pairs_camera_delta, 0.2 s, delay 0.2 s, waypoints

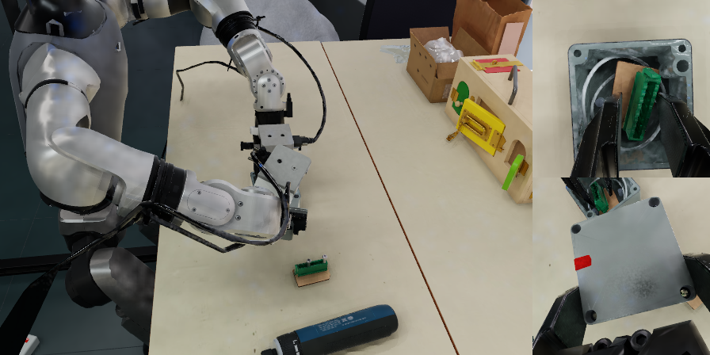R 4 60 688, 11 12 99, 98 13 -12, 75. L 9 17 827, 3 98 19, -99 5 -11, 24. Camera 580, 1 -76 -65

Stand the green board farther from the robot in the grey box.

R: position x=-1 y=+0 z=+0 rotation rx=+0.3 ry=-0.1 rz=+0.0 grip=-15 | L: position x=+0 y=-9 z=-9 rotation rx=-0.5 ry=+0.1 rz=+0.0 grip=-1
